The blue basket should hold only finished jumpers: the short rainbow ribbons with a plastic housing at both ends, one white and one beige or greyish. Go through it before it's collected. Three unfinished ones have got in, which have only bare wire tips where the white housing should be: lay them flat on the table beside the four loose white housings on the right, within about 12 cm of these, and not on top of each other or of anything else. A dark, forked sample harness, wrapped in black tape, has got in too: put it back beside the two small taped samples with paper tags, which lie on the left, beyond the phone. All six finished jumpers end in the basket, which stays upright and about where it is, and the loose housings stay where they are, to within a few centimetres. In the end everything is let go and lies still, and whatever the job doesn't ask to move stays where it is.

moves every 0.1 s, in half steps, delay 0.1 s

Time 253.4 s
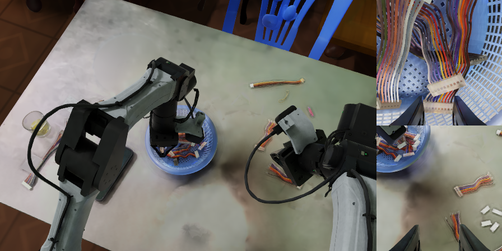C565 R550677312460581543577505564036 L486715324490594466511467406027

L486464519519502533500
L481462516523504534500
L477462515525504534500
L472460512528504527500
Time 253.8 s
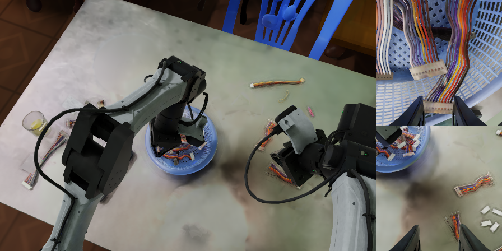C565 R550677312460581543577505564036 L483711322473591470513473405027

L467454511529504523500
L467454507525504513500
L475458509522502506500
L482466510516502501500
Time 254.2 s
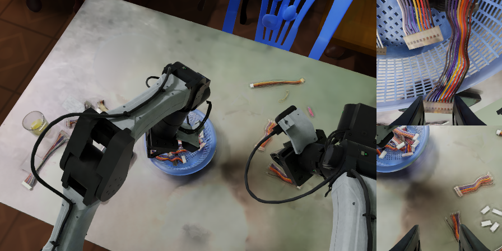C565 R550677312460581543577505564036 L479708321461589477513481403027

L486472509514500499500
L487474509514500497500
L487474509513500495500
L485472507513500495500
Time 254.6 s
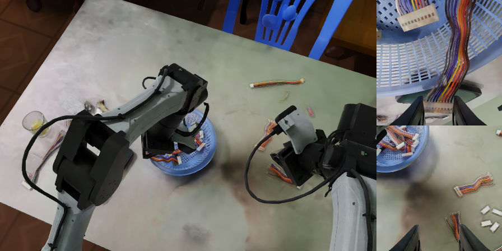C565 R550677312460581543577505564036 L476706320459589479513483402027

L490474510511500496500
L495476513511500496500
L499480515511500496500
L499480515511500496500
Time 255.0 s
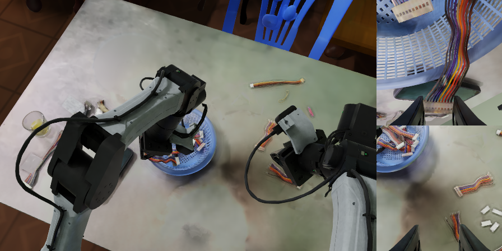C565 R550677312460581543577505564036 L475706319459589480512484402027

L498480513511500496500
L498480513509500496500
L498482511507500496500
L498490509505500497500
L500496508
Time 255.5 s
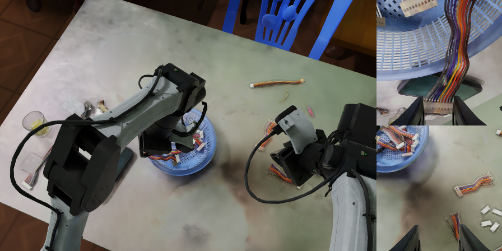C565 R550677312460581543577505564036 L475703320460590484512487402027

L497498505
L496500503
hold
hold
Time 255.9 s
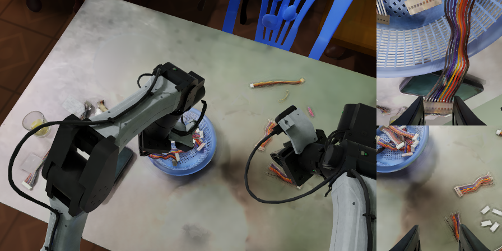C565 R550677312460581543577505564036 L475703320460590484512488401027

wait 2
L505502505501500496500
L510502510504500491500
L523504524508500480500
L533506532512498471500
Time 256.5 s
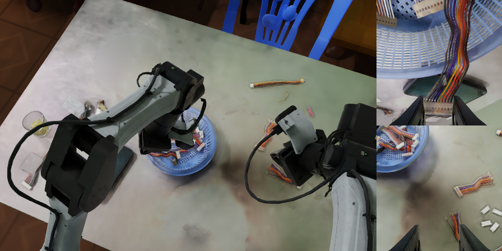C565 R550677312460581543577505564036 L476703322463592487511491401027

L540508537513498463500
L544510534512498461500
L545514530512498459500
L546514527510496459500
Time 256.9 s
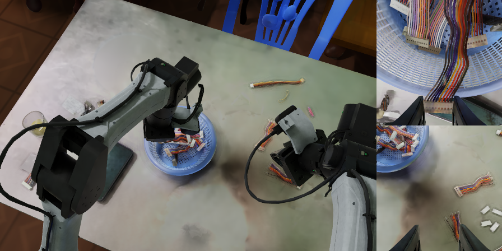C565 R550677312460581543577505564036 L482705332481598501512503401027

L533510510502498471500
L527520503500498478500
L525528503498500480500
L523532503498500482500
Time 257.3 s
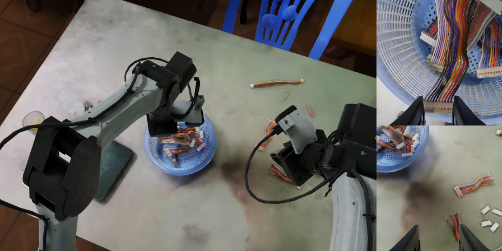C565 R550677312460581543577505564036 L487707337496600508515508401027

L516526499497500486500
L513526493494500491500
L513526491494502493500
L511528494494502493500
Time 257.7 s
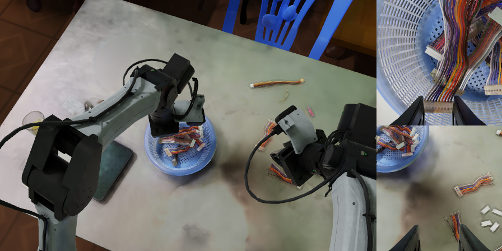C565 R550677312460581543577505564036 L489709339502599510516510402027

L509530492493500495500
L508530490493500495500
L506532491491500496500
L503536487489500498500
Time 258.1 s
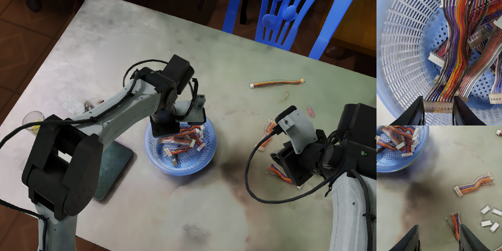C565 R550677312460581543577505564036 L490711340504599512515511402027

L504532489491500498500
L503532487489500498500
L503530485490500500500
L505528487490500500500
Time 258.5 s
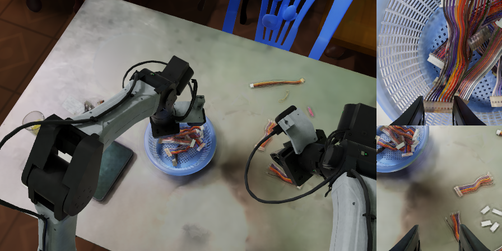C565 R550677312460581543577505564036 L490712340504599512516511402027

L505528487490500500514
L505528487490500500511
L503526487490500500506
L504520489492500500500
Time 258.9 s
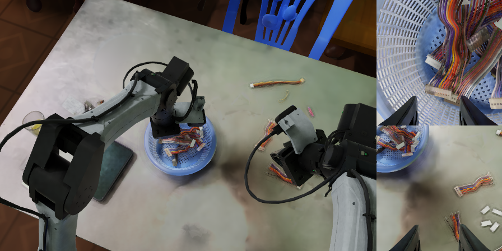C565 R550677312460581543577505564036 L490713339504599510516510402038

L503510493
L501504496
hold
hold
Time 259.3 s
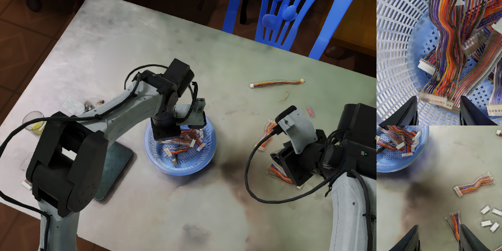C565 R550677312460581543577505564036 L490715339505600508515507401038

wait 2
L500482498500498500500
L502464498500494500500
L505444493504478497500
L515424495509464492500
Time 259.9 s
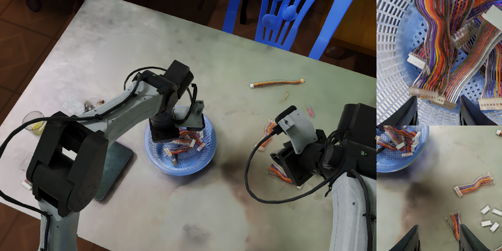C565 R550677312460581543577505564036 L489715336502600504517503402038

L522424496514452487500
L525428495519446482500
L525444485516444480494
L519462474511442482494
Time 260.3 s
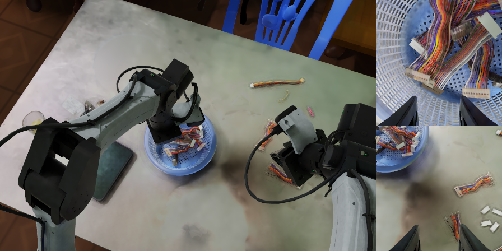C565 R550677312460581543577505564036 L489709334504600506539504408037

L516470470511442482494
L516470470511442482500
L519466472512442481500
L519466474514440481500
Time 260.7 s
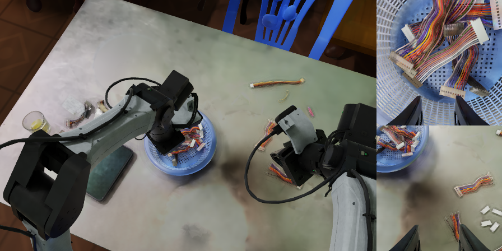C565 R550677312460581543577505564036 L491709329508599510563503422030

L517468472515440483495
L513468475515442485495
L508470488514456489500
L505472493516460491500
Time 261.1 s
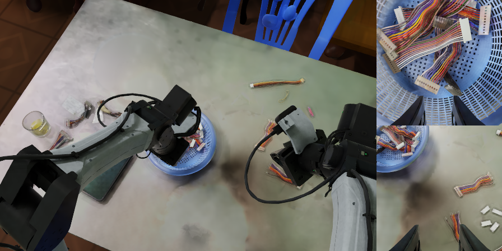C565 R550677312460581543577505564036 L493708323511598515581499441026

L505476497517462492500
L505476493517464492500
L504474501517472494500
L503478505516476497500
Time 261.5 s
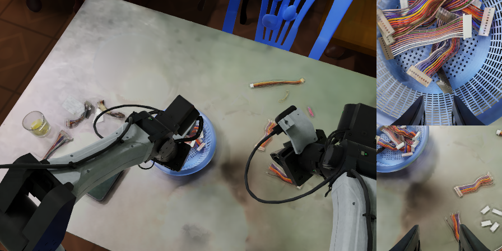C565 R550677312460581543577505564036 L494708321511598519590499456026

L506484509516478497500
L506488507516480497500
L504488507514484497500
L502482508514490497500
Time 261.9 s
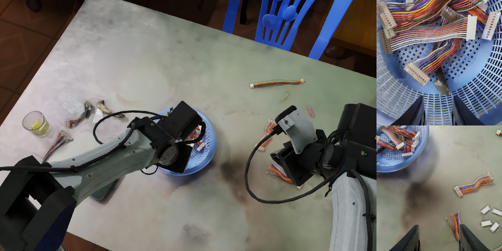C565 R550677312460581543577505564036 L494709320510597522593499465026

L502478510514494499500
L502478510512496500500
L504476511512498500500
L504476511512498498500
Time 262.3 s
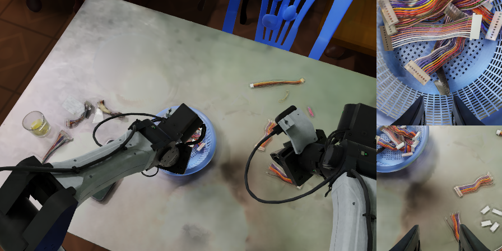C565 R550677312460581543577505564036 L494710320509597523595499467026

L504476509512498498500
L504482507508498498500
L499492504
hold
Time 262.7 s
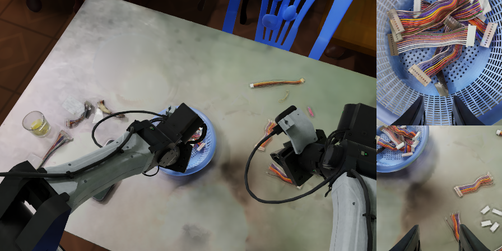C565 R550677312460581543577505564036 L494707321509596528595500468026

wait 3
L500500502498506498500
L499500504495512497500
L497500507489526496500
L494500511483540495500
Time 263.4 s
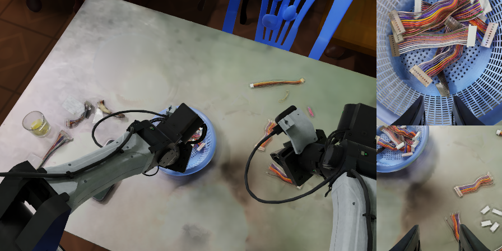C565 R550677312460581543577505564036 L494707321509596528594501466026

L493500516478548494500
L502498520478556490500
L504504518476560491507
L503504516474562491507
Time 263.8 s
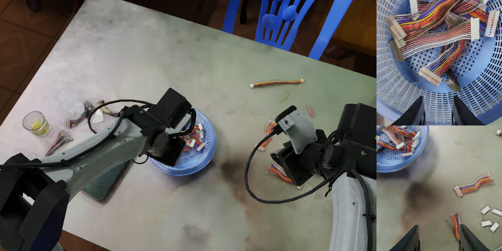C565 R550677312460581543577505564036 L491706323514598515586496449027

L506502517476562491507
L506502521476562491500
L506504521478560490500
L504508522480556490500
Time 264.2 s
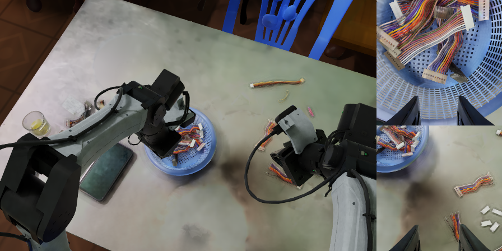C565 R550677312460581543577505564036 L490706324515599497569487429035

L505508515486542491500
L509512513490532490500
L507514507492524491500
L506520507491520494500
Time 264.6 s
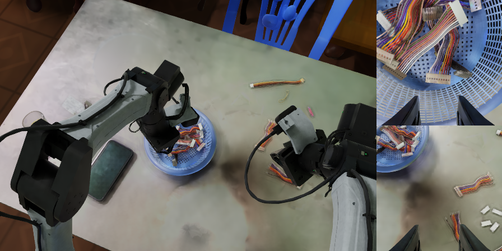C565 R550677312460581543577505564036 L490707325514598488554482418035

L503518505491514494500
L505514505493510493500
L505508505494506493500
L505504505494504493500
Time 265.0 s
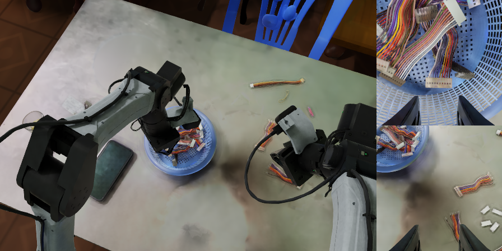C565 R550677312460581543577505564036 L489709325513598485548481415035

L505506505494502493500
L505504505494500493500
L503506504495500495500
L502504502
